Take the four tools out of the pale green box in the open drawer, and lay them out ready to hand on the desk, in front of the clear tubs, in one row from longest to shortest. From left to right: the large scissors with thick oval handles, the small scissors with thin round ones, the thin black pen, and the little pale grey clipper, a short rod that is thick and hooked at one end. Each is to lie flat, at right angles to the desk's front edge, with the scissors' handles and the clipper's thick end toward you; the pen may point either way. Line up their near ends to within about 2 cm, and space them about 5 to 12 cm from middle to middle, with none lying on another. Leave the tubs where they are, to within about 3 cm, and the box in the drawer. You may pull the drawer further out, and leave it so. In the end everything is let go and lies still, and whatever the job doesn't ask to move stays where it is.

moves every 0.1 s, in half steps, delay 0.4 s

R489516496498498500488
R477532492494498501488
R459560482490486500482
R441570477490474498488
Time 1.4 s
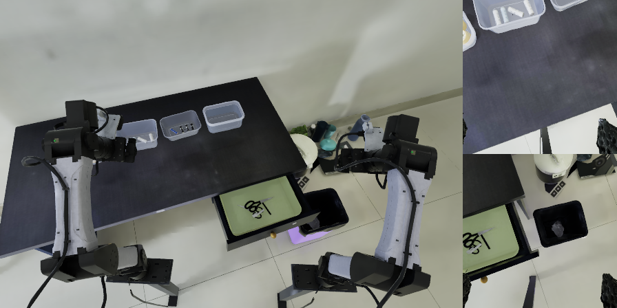C557 R598666353499588547600502497094 L420664362499586551600504494094

R432580471493456497481
R430584473493440495487
R429588477493428493482
R422588479493420493488
R416588480493416495493
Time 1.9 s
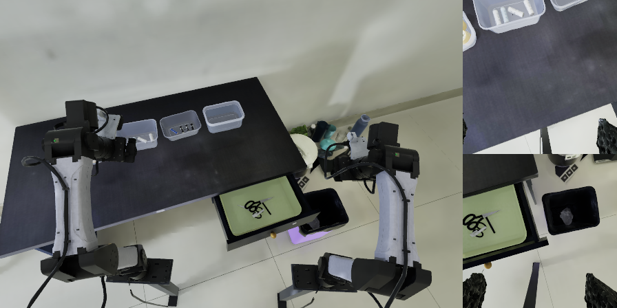C557 R590679350494593537600505506069 L420664362499586551600504494094

R415588478495416495500
R417592478495416495500
R417596478493416493500
R417600478493416493500
R418602481495416493500
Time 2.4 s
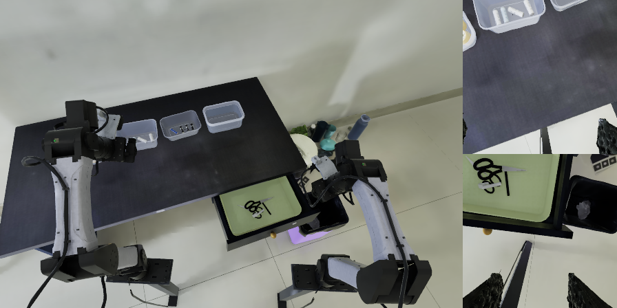C557 R579698344487597521590503543048 L420664362499586551600504494094

R422604479498418491500
R424604482500418490500
R426604482500418488500
R430604485503418486500
R435600486505418483500
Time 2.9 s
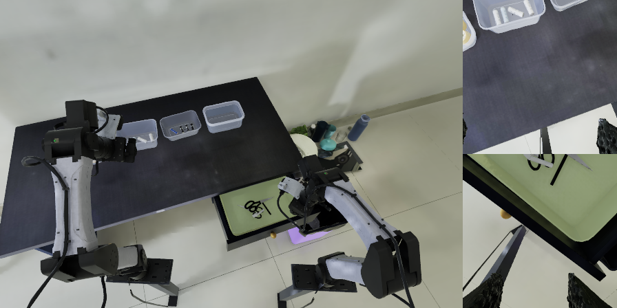C557 R563718338486599505556504583048 L420664362499586551600504494094

R442596485508418481500
R463584493507428483500
R484578499506436487500
R499564504506458491500
R506556501503472494500
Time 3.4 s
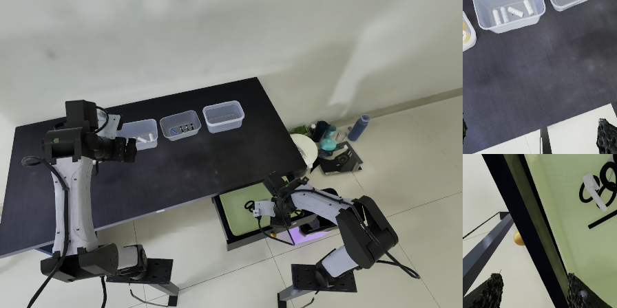C557 R546742333495600495501505600048 L420664362499586551600504494094

R503534496503482496500
R503518494500488498500
R506508491499492496500
R508506489497494495500
R511506486495494493500
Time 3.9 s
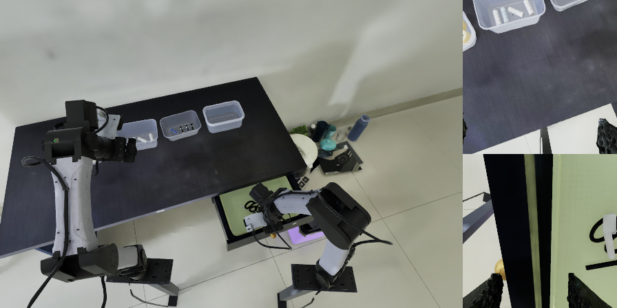C557 R542755333501600498473502596048 L420664362499586551600504494094

R511508484493494493500
R511506484493496493500
R511506486495498495500
R510502488495500495500
R508502489
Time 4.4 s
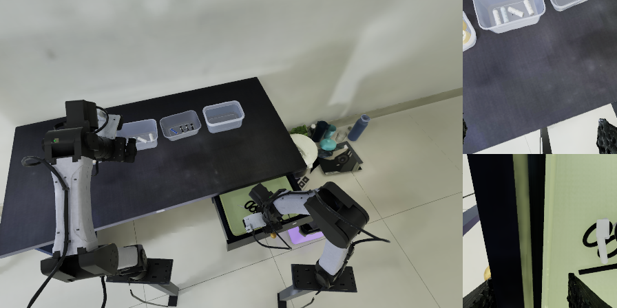C557 R541756334500600501470499595048 L420664362499586551600504494094

R505500493
R503500494
hold
hold
hold
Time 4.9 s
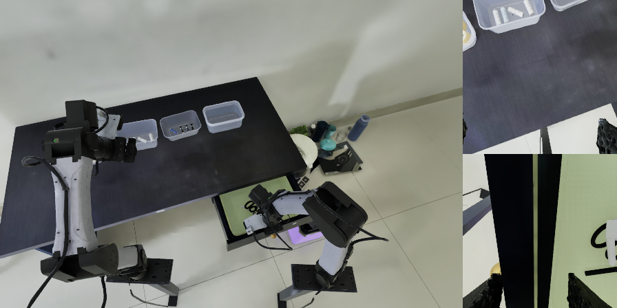C557 R542757333502600499468502595048 L420664362499586551600504494094

hold
R506498479502500502480
R514498456502500502480
R521496431502500502476
R524490417501504504485
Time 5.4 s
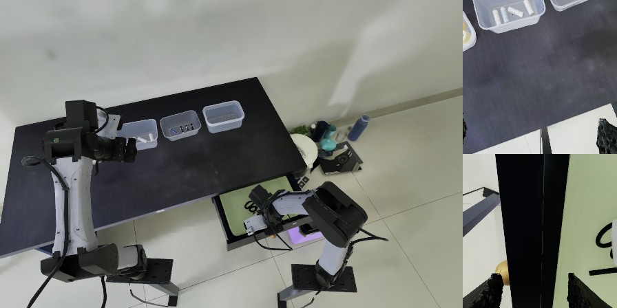C557 R543757332503600498468503595048 L420664362499586551600504494094

R533492388490504500491
R540494373484502499500
R534494392484502499500
R527494411484502499500
R518494438484502499507
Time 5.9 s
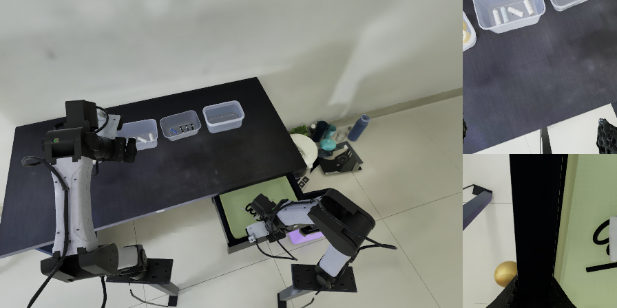C557 R544758329503600506467495594018 L420664362499586551600504494094

R513494454484502501500
R511494461486502501500
R511494461486502501500
R507494475486502501529
R502494488486502501529
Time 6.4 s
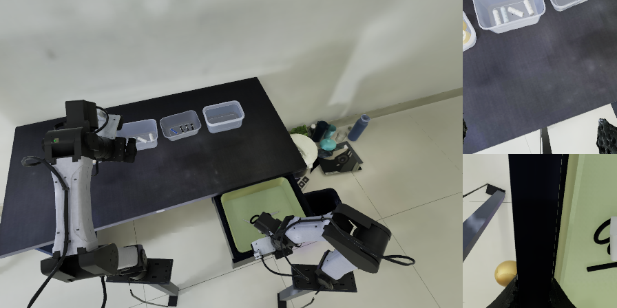C557 R549758314504600506467496594018 L420664362499586551600504494094

R498494498489502502517
R486494510497500506500
R484494511499500506500
R484494511499500506500
R484494511499500506500
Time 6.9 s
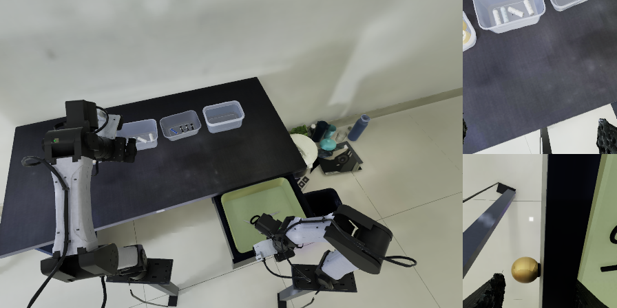C557 R551757311506600501467501594045 L420664362499586551600504494094

R484494511499500506500
R486496512
R488498510
R493500507
R495502505
R495500507
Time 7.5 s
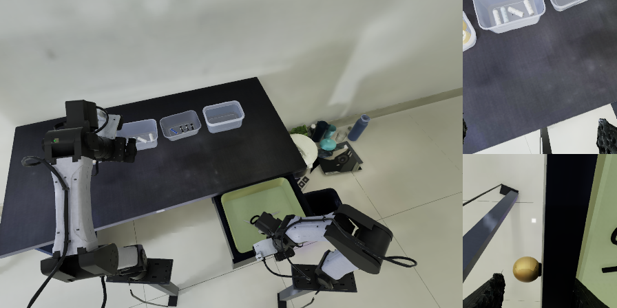C557 R550757311505600498467503594046 L420664362499586551600504494094

R495500507
R493500507
R493500505
R495500503
R495500503
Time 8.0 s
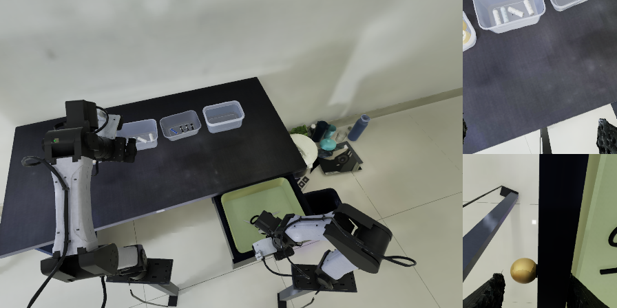C557 R550757311504600498467504594046 L420664362499586551600504494094

hold
hold
hold
hold
hold
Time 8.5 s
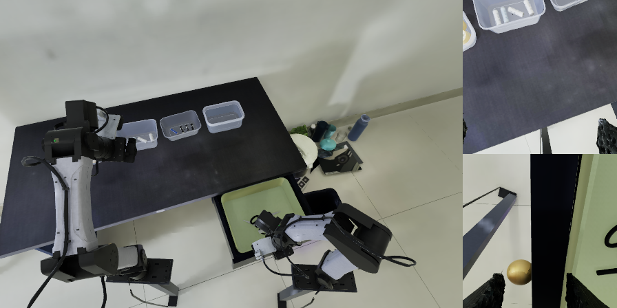C557 R549757312503600498467503594046 L420664362499586551600504494094

R502490500
R502478500
R502460500
R505444497
R509444498
R515452497495500495500
R520466502493518493500
R519472508493536493500
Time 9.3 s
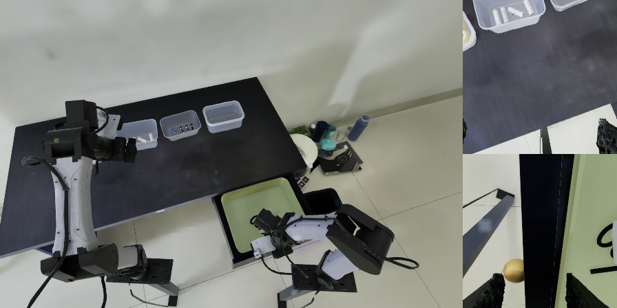C557 R548754313502600499467501594046 L420664362499586551600504494094

R514474515495562495494
R508476520495584495494
R508478522495598495489
R508482522493606495492
R510488522493612493489
